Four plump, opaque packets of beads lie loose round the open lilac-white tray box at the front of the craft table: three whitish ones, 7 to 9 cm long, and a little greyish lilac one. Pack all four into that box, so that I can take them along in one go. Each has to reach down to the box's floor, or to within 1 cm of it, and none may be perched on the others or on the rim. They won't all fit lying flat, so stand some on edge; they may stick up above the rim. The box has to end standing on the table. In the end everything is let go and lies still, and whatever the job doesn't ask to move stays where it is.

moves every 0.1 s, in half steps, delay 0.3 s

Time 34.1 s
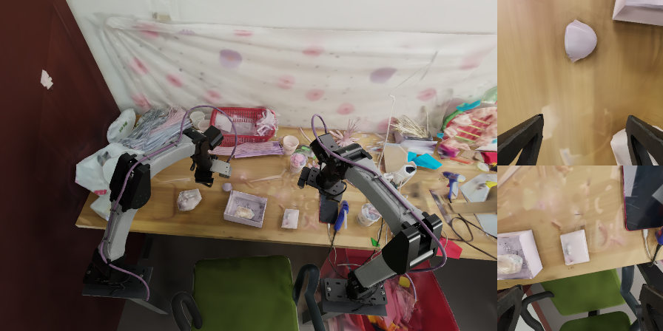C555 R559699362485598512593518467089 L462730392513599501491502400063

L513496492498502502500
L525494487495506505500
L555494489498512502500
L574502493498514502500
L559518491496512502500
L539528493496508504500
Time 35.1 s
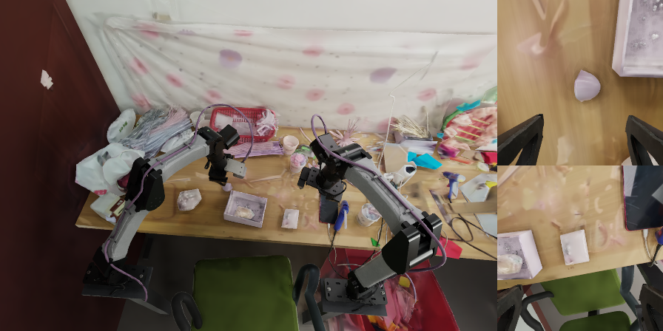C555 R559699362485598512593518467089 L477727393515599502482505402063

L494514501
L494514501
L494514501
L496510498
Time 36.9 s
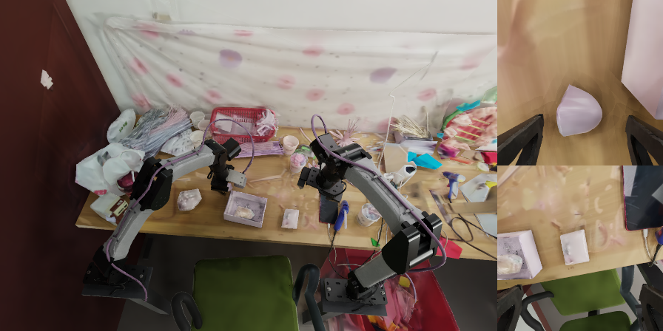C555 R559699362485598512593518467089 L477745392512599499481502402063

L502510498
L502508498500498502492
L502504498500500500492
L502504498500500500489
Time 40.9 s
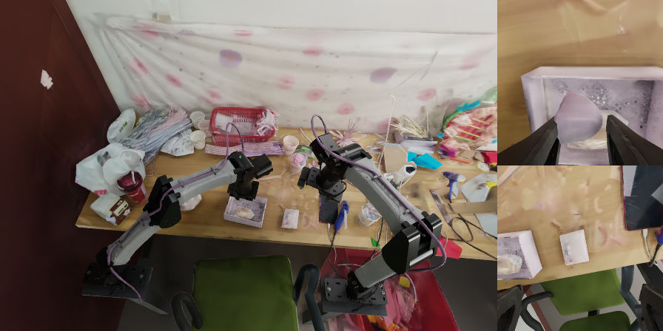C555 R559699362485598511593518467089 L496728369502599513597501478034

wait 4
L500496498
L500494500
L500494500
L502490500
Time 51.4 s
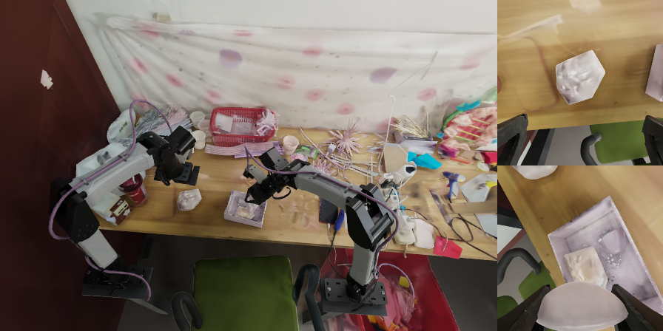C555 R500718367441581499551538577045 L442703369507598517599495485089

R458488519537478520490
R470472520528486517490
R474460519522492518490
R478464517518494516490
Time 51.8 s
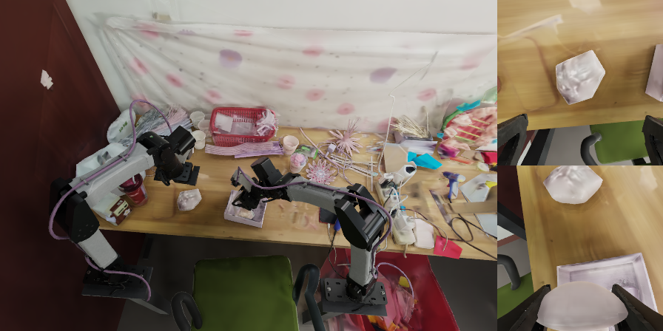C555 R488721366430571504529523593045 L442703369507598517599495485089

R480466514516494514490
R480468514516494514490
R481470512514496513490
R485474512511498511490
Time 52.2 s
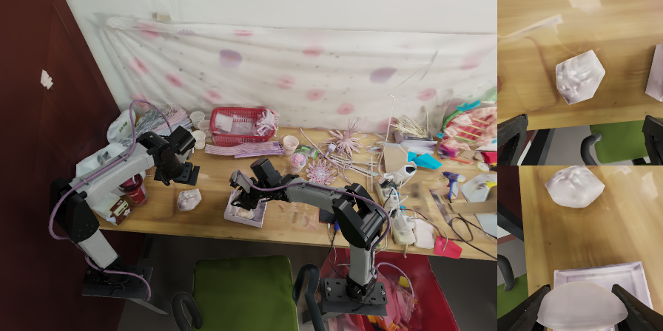C555 R487721367429570506526519595045 L442703369507598517599495485089

R491480507507498507490
R496486502
R498492500
R500494500
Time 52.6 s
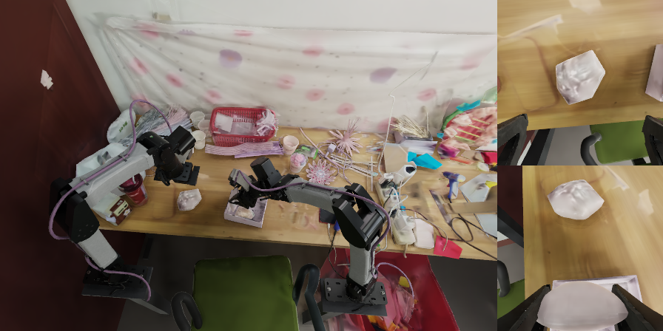C555 R485718368425566508523515596045 L442703369507598517599495485089

R502494502
R502496500
R500494500
R502494500
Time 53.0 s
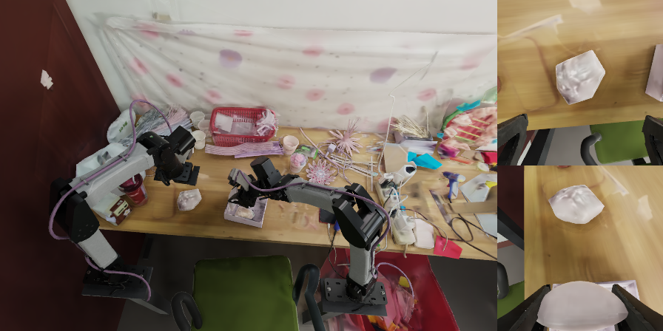C555 R485718368425565508523515596045 L442703369507598517599495485089

R502494500
R502496500
R502496500
R502496500
R502496500
R502512500500500496490
R504530498499500492490
R502546498499500492490
R500560500499500494490
R500576500499500494490
R500590502499500494490
R500594502499500494490
R500590502
R500570504
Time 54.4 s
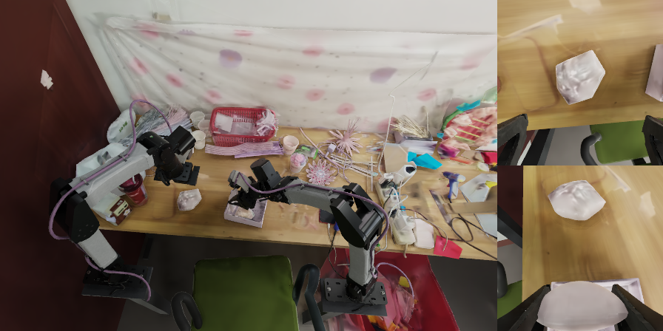C555 R485721368425565507522514596045 L442703369507598517599495485089

R500552504
R498536504
R498532504
R500534502
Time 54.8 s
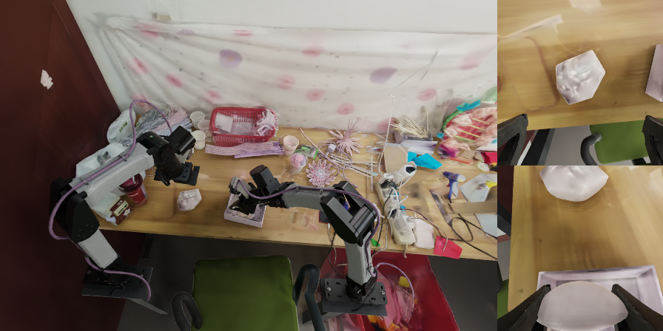C555 R485731367426567506522515596045 L442703369507598517599495485089

R502536500497502494490
R504538500497502492490
R504534500497502492490
R504522500
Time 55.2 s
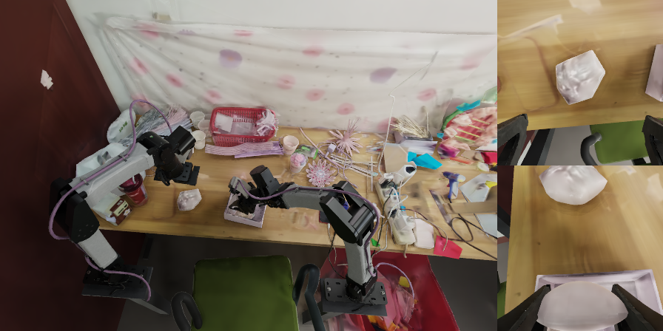C555 R485730368425565507522514597045 L442703369507598517599495485089

R502508502
R502506500
R502506502
R502506502
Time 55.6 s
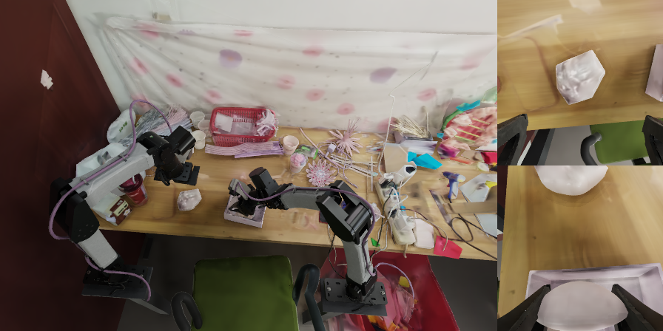C555 R485734368426567507522515596045 L442703369507598517599495485089

R504506500
R502506500
R502506500
R502506500
R502506500
R502504500
R502504500
R502504500
R502504500
R502504500
R502504500
R502504500498500500514 L500510500497514508500
R502504500498500500510 L502522502494528517500
R502502500500500498509 L509540505485552530500
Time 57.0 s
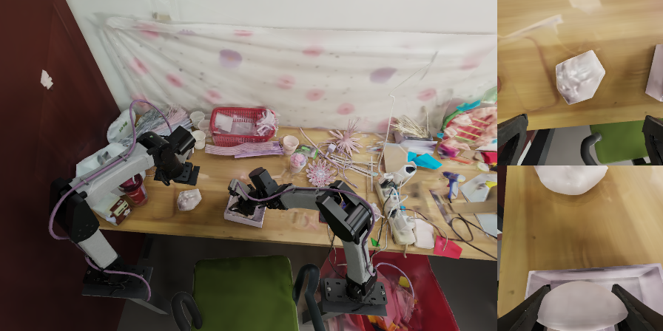C555 R485734367426567507522514596045 L442703369507598517599495485089

R502494500 L513552507481574541500
R506472497500498502500 L519558504475590545500
R509460495498498500500 L516558500471598546500
R519434494496498498500 L510556497467600544500
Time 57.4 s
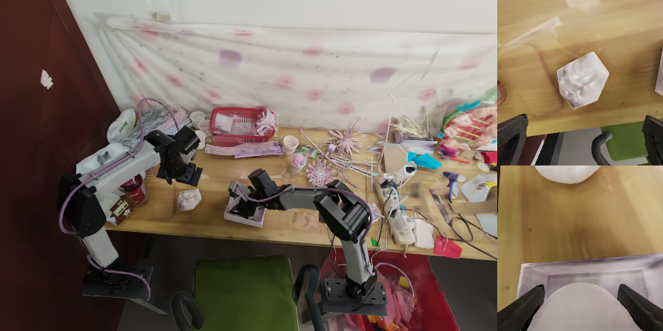C555 R486738367428570506523515596055 L443707372502599513596502473089

R525408491494498499500 L504554498463600543500
R536374498498502500500 L497552492460594539500
R543350503500504502500 L493550491460590537500
R567346502502512502500 L488538485463574530500
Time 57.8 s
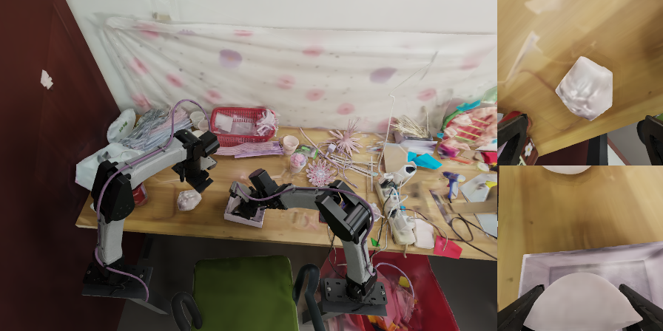C555 R488737366431572504524517595055 L448717376485599504573514433089

R588354498504516500500 L486526484469558524500
R616378490502524496511 L486510484478538515500
R633402486499528494511 L486500484485522510500
R647432481497532492518 L488496483489512507500
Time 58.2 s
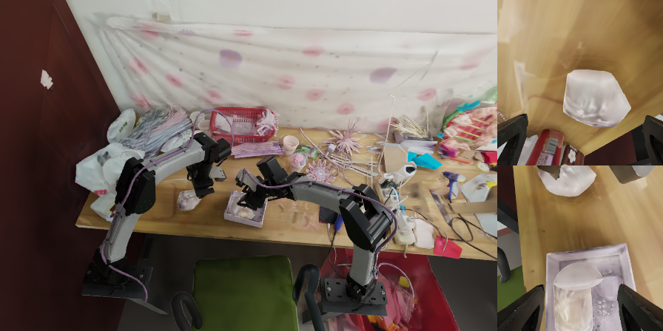C555 R495718368432573508529517594055 L450725379470595498538510408089

R652454476495534491512 L490496483491508507500
R652466476495538493519 L492496485493506507500
R652468476495540493513 L492498485493504505500
R641472479497540494507 L494498487493502505500
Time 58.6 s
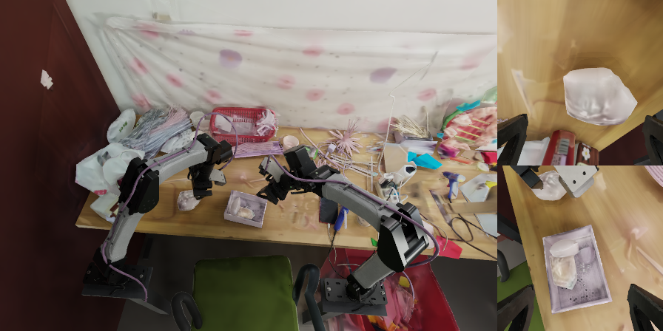C555 R515701368435573520543514589074 L449726379467594497528506404089

R629478483498540496500 L495500491494502503500
R597486485500532500500 L497502492
R573492487500526502500 L499502494
R537494490500514502500 L500504496
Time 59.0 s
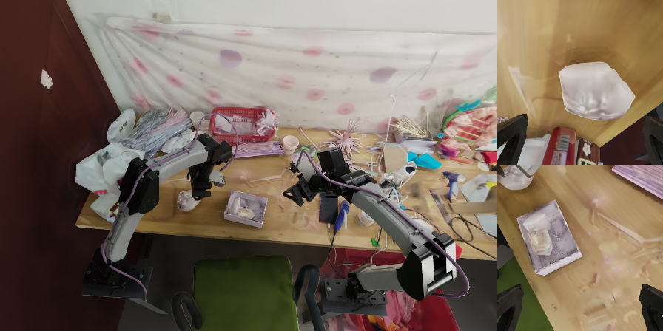C555 R540696367444576533561512578089 L448725378465593495526505403089

R517492492500508502500 L500504496
R505492493 L500504498
R503492494 L500504496
R504490496 L500504498
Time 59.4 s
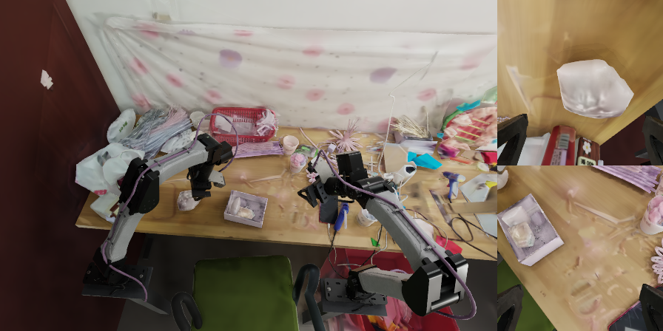C555 R551695367449576539571511570089 L448725378464593495525504403089

R502490496
R502490496
R502494496
hold
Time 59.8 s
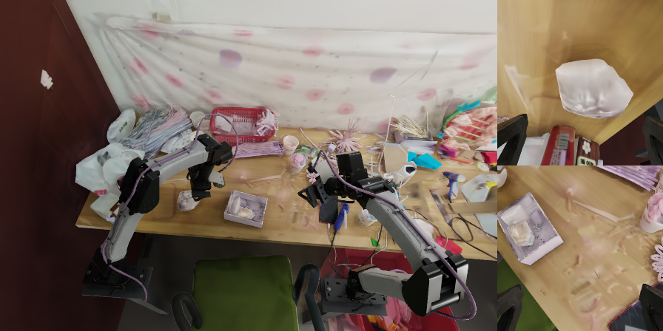C555 R551695366449577539571511569089 L448725377464593494525504403089

hold
hold
hold
hold
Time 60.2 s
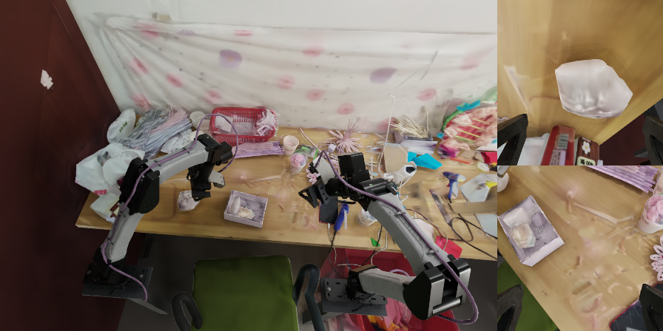C555 R552694366449576541572512569089 L448725377464593494525504403089

L498524498500500502500
L494548499498500502500
L490570497496500504500
L490578501496500504500
L493568505
L495554507500500500500
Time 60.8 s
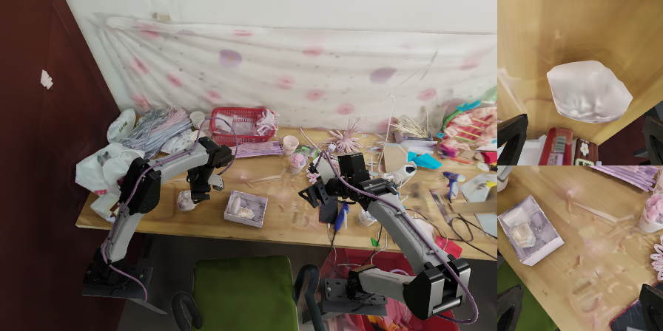C555 R552694366449576540572512569089 L447730376462592492525502403089

L499532510
L501520512
L499512510
L499506508
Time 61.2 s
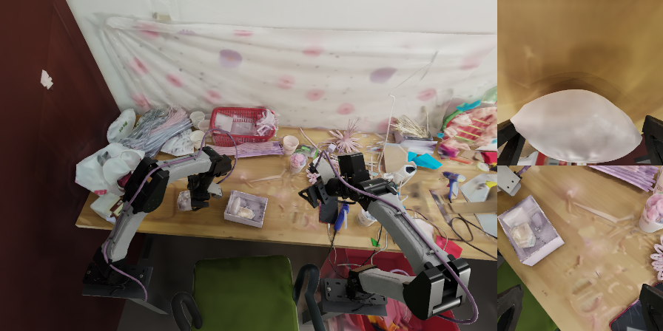C555 R552694366449576540572512569089 L445740374459590489524499403089

L497502508
L497500508
L497498508502500500493
L497496508502500500493
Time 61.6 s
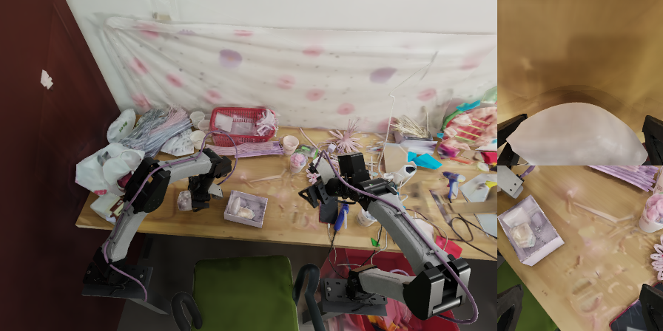C555 R552694366449576540572512569089 L445743374459591489524499403089

L497494506502500500489
L499494506502500500493
L500494504502500500477
L500494504502500500480
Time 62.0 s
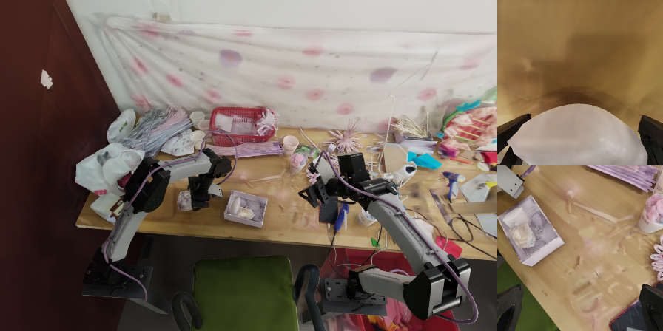C555 R552694366449576541572512569089 L445743375460591489524499403081

L500492504502500500460
L500492504502500500460
L500490502502500500460
L500488502502500500460
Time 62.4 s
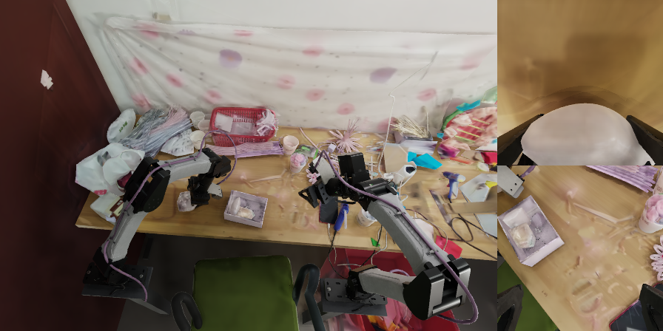C555 R552694366449576541572512569089 L445743375460591489524499403061

L494470497498500504490
L487450489495500507490
L498408496500502502490
L510376501507502495490
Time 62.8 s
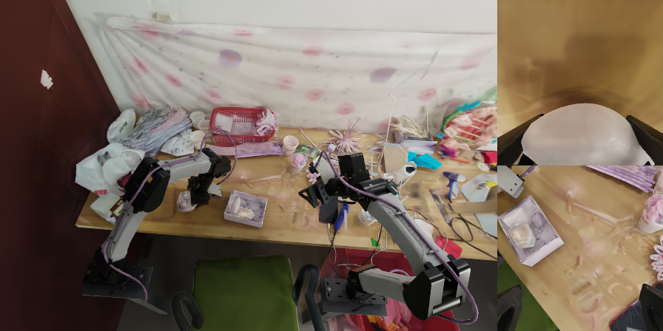C555 R552694366449576541572512569089 L445743375460591489524499403061

L534344502524506483490
L552322496539510473490
L573328491562494477490
L596346491579476483490
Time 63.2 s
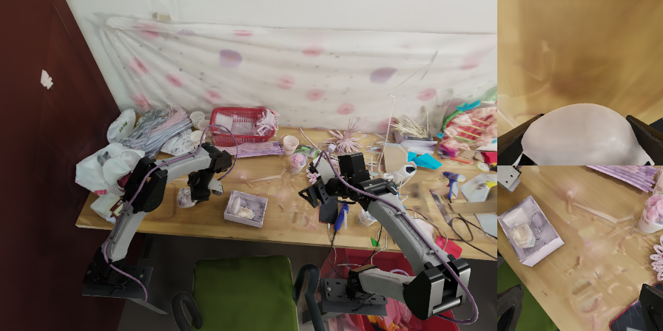C555 R552694366449576541572512569089 L446734377461592491524500403061

L626388495583456472490
L641422500584442460490
L648452511577436437490
L660472523577434416490
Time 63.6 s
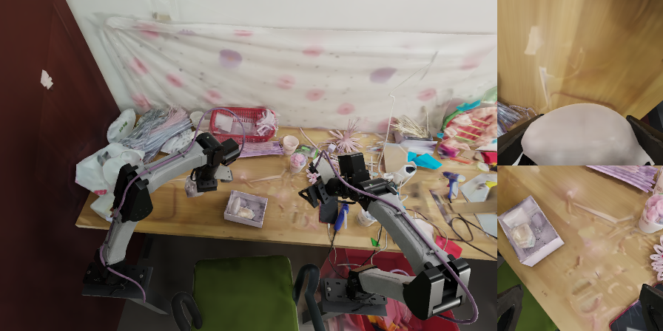C555 R552694366449576541572512569089 L459710376473594519526526407060

L652490524569434405490
L645492519565436400490
L634488512558438393490
L630476511555440385490
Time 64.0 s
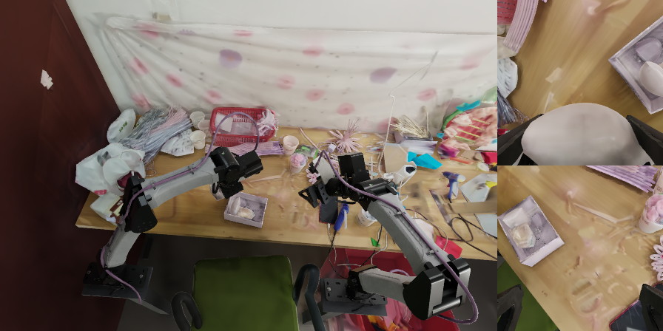C555 R552694366449576541572512569089 L481705372488588546556545430060

L608480507545444390490
L591482505538448397490
L563492501525460421490
L542494497517468440490
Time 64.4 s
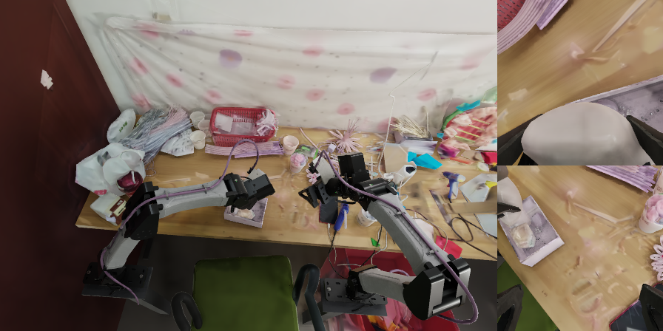C555 R552694366449576541572512569089 L497717370503577564585532458060

L530484498513478458490
L522480501511486471490
L520476502512492479490
L516478502510494485490
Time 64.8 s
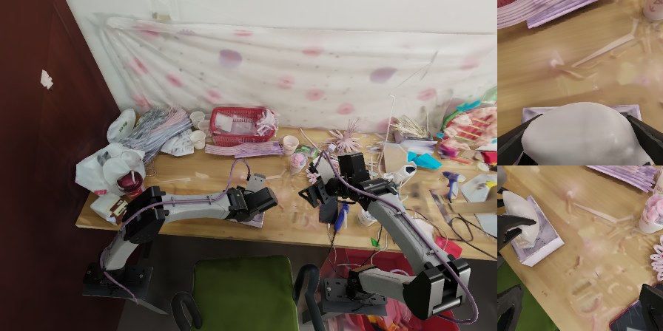C555 R552694366449576541572512569089 L504722369513569572597508476060

L514480500511496487490
L514480500509496487490
L512482499507498489490
L508484499505498493490
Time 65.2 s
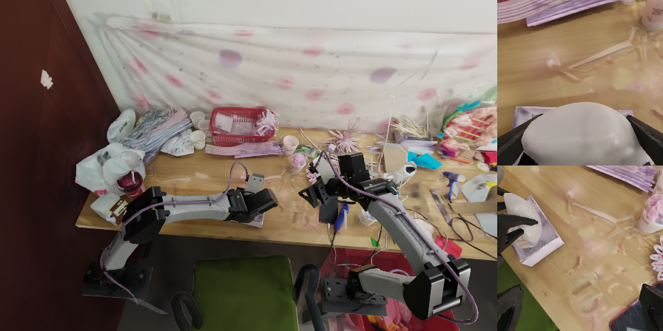C555 R552694366449576541572512569089 L505722369514567573598502479060

L504486500
L500490500
L500492500
L500492500
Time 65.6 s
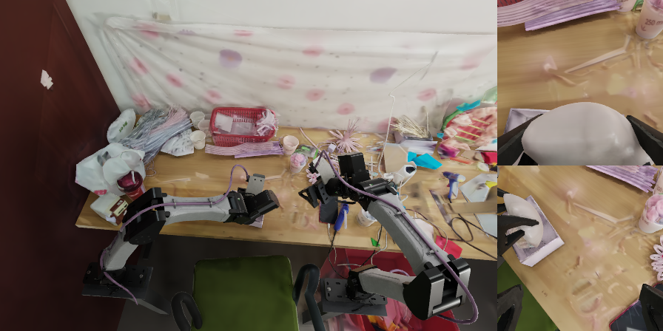C555 R552694366449576541572512569089 L507721369516564575598499481060

L500492500
L500494500
L500494500
L500494500
L500494500
L500494500
L500494500
L500494500
L500494500
L500496500
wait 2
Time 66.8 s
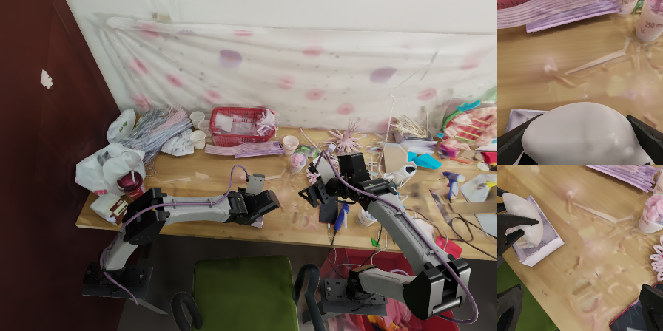C555 R552694366449576541572512569089 L507721369516563576598498481060

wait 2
L504514504504500498490
L509530505507498495490
L507546505507498495490
L502564504
L502574502
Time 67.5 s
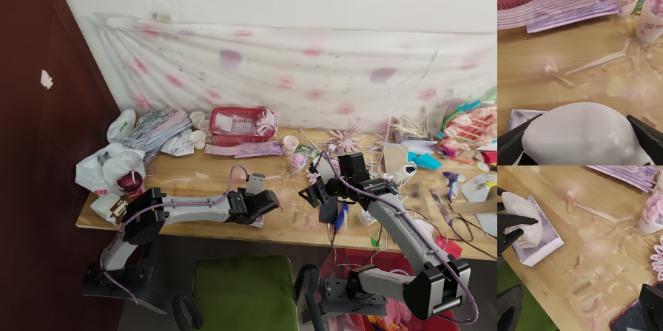C555 R552694366449576541572512569089 L507720369516563576598498481060

L502582502
L500594500501500506490
L496606498499500510490
L496594496499500510490
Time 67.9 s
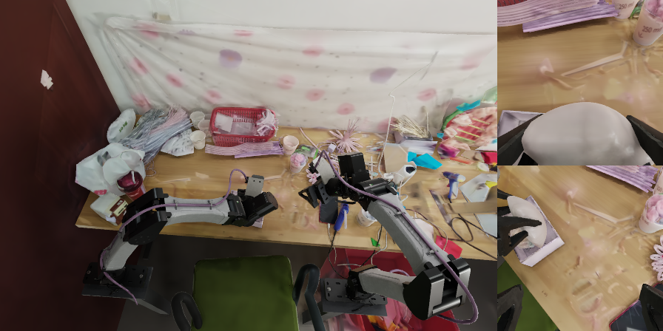C555 R552694366449576541572512569089 L508723370518560578598494482060

L496576496499500510490
L498558496501500508490
L496550496501500508490
L496552496499500508490
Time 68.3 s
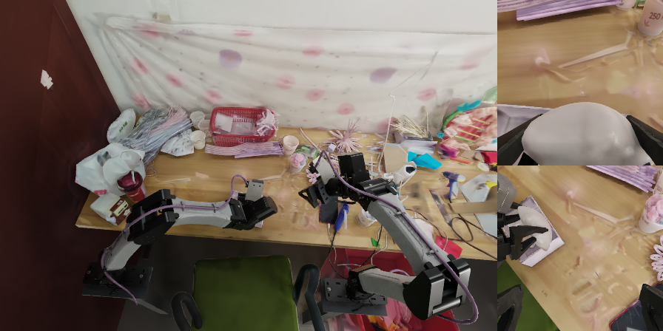C555 R552694366449576541572512569089 L508731370518561578598494482060

L494554497499500510490
L492554497499500510490
L492548497499500508490
L492532499501500506490
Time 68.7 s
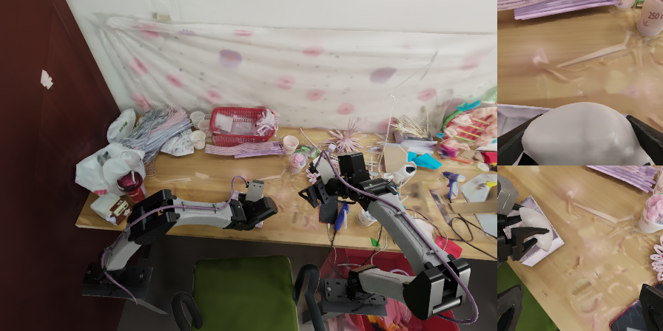C555 R552694366449576541572512569089 L508731370519560578598494482060

L494514501
L494512501
L494512501
L494512501
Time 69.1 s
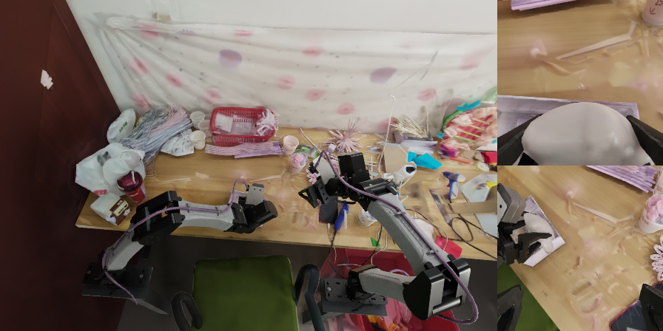C555 R552694366449576541572512569089 L508736369517560578598495482060

L494512499
L496510498
L496510496
L496510496
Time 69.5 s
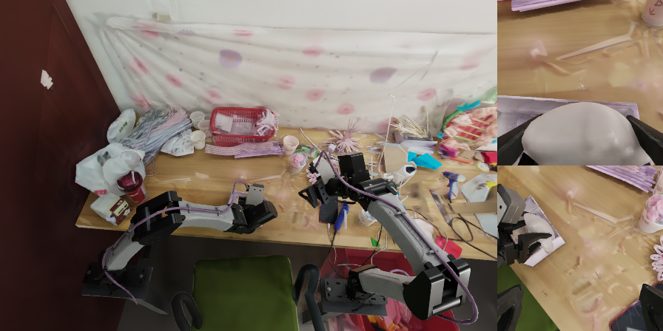C555 R552694366449576541572512569089 L508736369517560578598496481060

L496510496
L496510496
L496510496
L496510496
L496510498
L496510496
L498508496
L498508496
L498506498
L498506498
L500506498
L500506498
L500506498
L500506498
L500506498
L500506498
L500506498
L500506498
L498504498498500502514
L498504498498500502510
L498504498498500502509
L506492501
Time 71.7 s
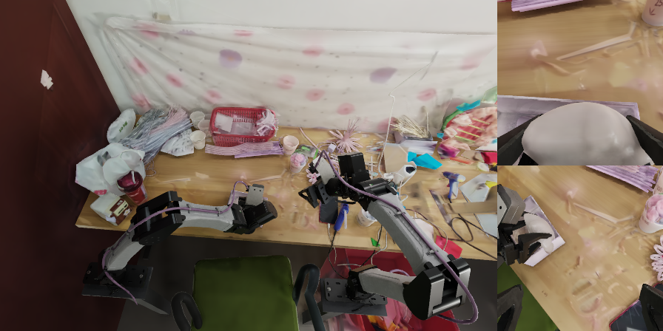C555 R552694366449576541572512569089 L508736369517559579598496481061

L502480498500502500500
L497470492498502502500
L492446485498500504500
L486422484498500504500
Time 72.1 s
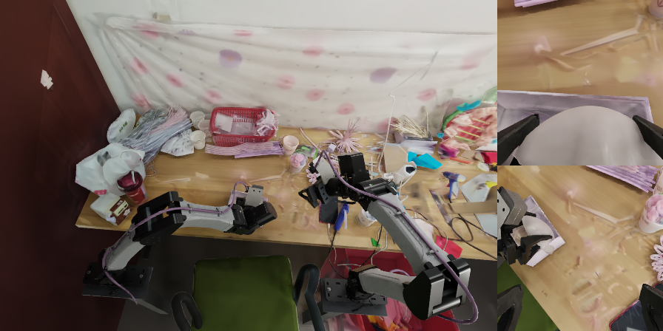C555 R552694366449576541572512569089 L507738369515560578598499482070

L487390477
L489358475
L491324479510498485500
L492298485515496472500
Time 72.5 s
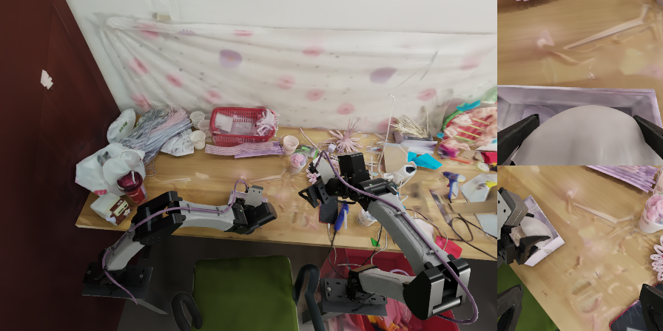C555 R552694366449576541572512569089 L505738367512565575598504481070

L489308493518494466519
L483334496518494466519
L488378499517492472510
L494412503514492478500
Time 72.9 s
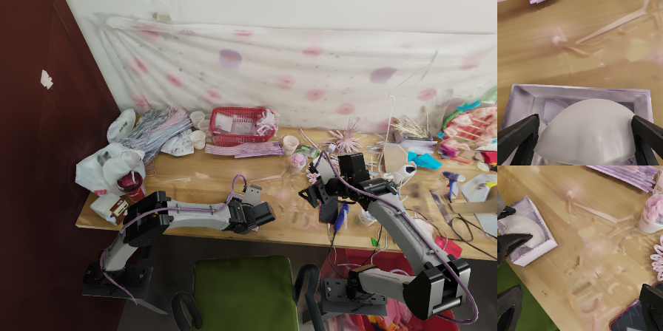C555 R552694366449576541572512569089 L500728362510568572597509478075

L505420507516492478500
L509418509515494476500
L511418511517494474500
L511416511517494474500
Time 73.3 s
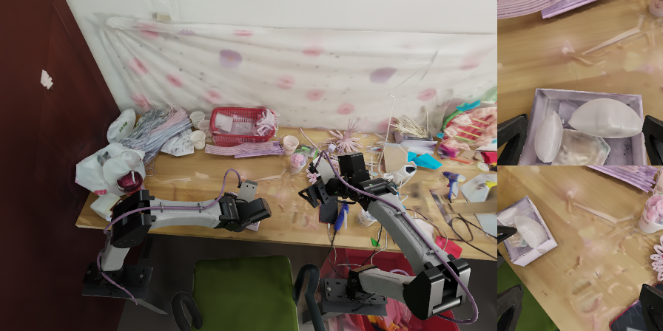C555 R552694366449576541572512569089 L497720361512568573597507478088

L511418511515494476500
L509428511514494478500
L507452509510496485500
L507476507505498491500
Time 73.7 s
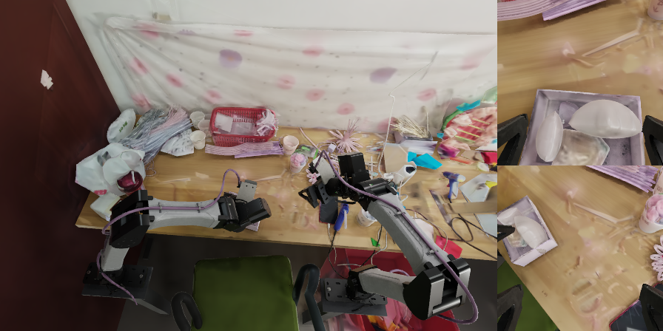C555 R552694366449576541572512569089 L497717361513566574598504479088

L504494504
L504502500
hold
hold
